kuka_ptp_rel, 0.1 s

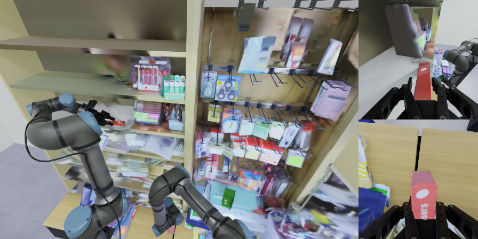R joints -38 -184 -88 2 85 220, 432 19 71, 4 -4 -100, -21 98 -5, 48. L joints -39 -109 -78 -125 42 141, 561 453 916, 28 -84 -47, -95 -32 0, 56. Camera -254 -230 1586, 80 21 -56, 26 -97 0

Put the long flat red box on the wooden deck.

R: PTP_REL {A1 0.05, A2 -0.41, A3 0.49, A4 -0.16, A5 0.02, A6 0.58}
R: GRIP(7.9)
L: PTP_REL {A1 0.14, A2 -0.17, A3 0.31, A4 -0.30, A5 0.09, A6 0.17}
L: GRIP(14.9)
